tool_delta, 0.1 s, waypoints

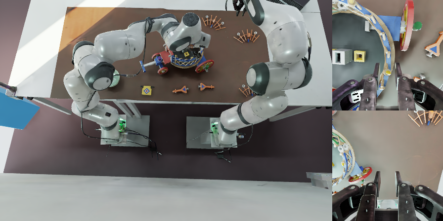R 406 767 751, 5 100 -2, 100 -5 -2, 26. L 176 935 605, 21 97 14, 46 3 -89, 26. Camera 1142, 0 97 25, 100 0 0

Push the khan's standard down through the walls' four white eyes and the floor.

R500500500500500500499 L495500497501500500501
